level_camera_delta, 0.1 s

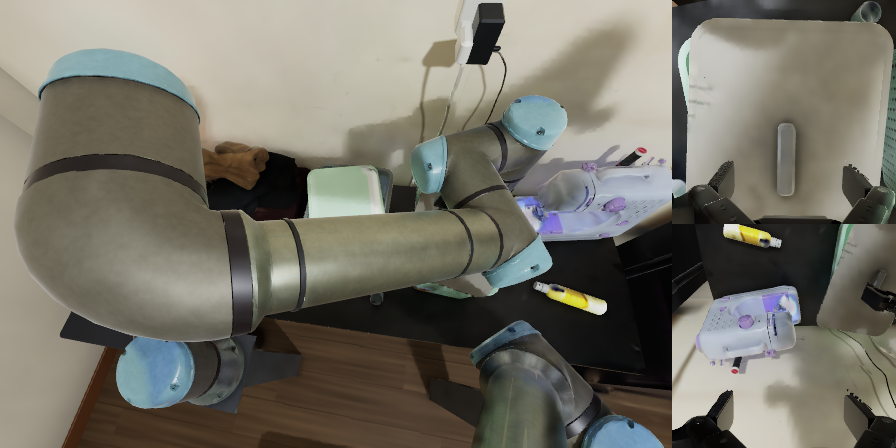R 469 318 232, 8 88 48, -98 -1 18, 88. L 239 631 290, 0 100 0, -93 0 36, 88. Camera 835, -7 91 42, 100 8 0

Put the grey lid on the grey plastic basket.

L501505500500500500462
